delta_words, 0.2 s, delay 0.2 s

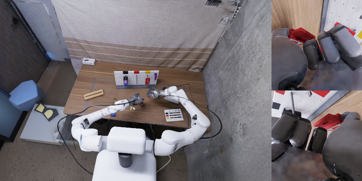R 179 1232 771, -2 70 71, 100 -1 4, 42, tips -25 -138 238, -22 -186 238, -4 -138 138, 19 -142 130, 32 -145 124. L 55 1289 696, 1 90 44, 73 -31 61, 42, tips -51 142 230, -50 193 231, -18 138 131, 4 142 127, 23 144 123. Camera 1394, 1 84 54, 100 -2 0

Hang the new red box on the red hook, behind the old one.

R right 0 close 42 L left 9 up 23 away 42 tipaway 11 cw 10 tipleft 11 close 42i500500500r500500500l500500500
